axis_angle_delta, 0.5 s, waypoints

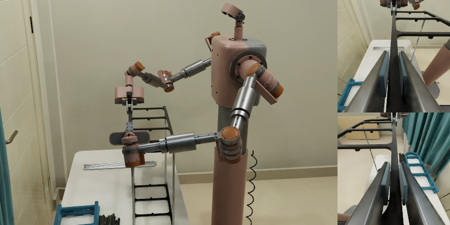R 527 59 448, 1 93 -37, 100 -1 1, 11. L 528 362 446, 0 -93 -36, -100 0 0, 11. Camera 523 1774 1061, -10 -93 -34, -99 11 0

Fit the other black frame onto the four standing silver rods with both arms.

right position: -0.4 -0.2 -1.0; rotation: 0.11 0.07 -0.99 0.4; gripper: 0.0
left position: -0.2 -0.2 -1.0; rotation: 0.06 0.75 -0.66 0.9; gripper: 0.0
